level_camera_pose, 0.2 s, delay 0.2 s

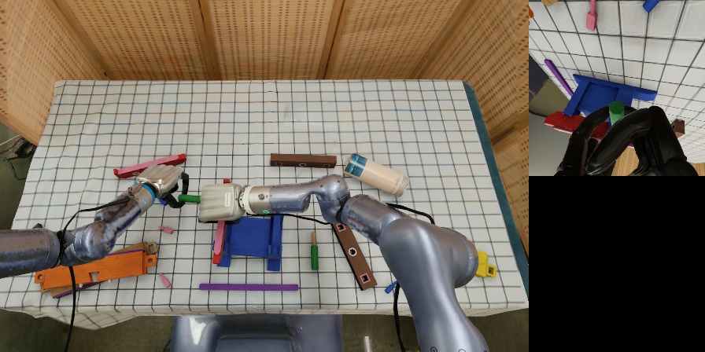R -108 733 179, -3 91 -42, -100 1 9, 15, tips -20 101 104, -40 117 133, -40 85 90, -52 87 72, -66 87 59. L -209 744 239, 55 79 -27, 9 26 96, 17, tips 14 97 106, 39 115 134, 33 85 81, 45 87 64, 61 89 53. Camera 850, -1 93 38, 100 1 0
R473683295497591458400501509015t500500500i500500500m500500500r500500500l500500500 L448686310555579473509526596017t500500500i500500500m500500500r500500500l500500500

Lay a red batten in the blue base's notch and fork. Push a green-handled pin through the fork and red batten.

R473682295496591458400500509000i500499500 L448686310555579473509526596000
